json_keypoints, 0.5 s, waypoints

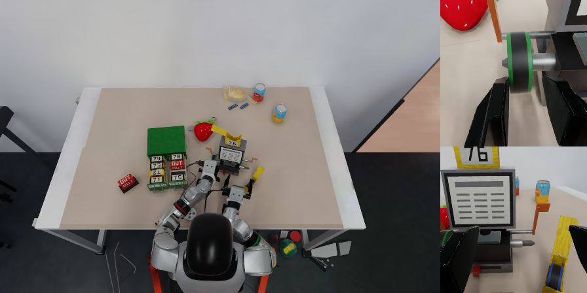R 316 -93 145, 98 -20 1, -20 -98 0, 79. L 414 19 54, 88 -18 -43, -20 -98 0, 28. Camera -108 -15 1107, 51 1 -86, 5 -100 2
{"right": {"points": [198.5, -68.9, 143.4, 326.0, -44.7, 145.2, 306.1, -141.6, 145.0]}, "left": {"points": [308.2, 39.8, 105.7, 409.7, -5.0, 53.9, 419.1, 42.0, 53.9]}}

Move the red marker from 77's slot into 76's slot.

{"right": {"points": [198.3, -68.8, 143.0, 325.8, -44.5, 144.9, 305.8, -141.5, 145.0]}, "left": {"points": [282.2, 56.2, 123.6, 384.3, 12.4, 72.3, 393.5, 59.4, 72.8]}}
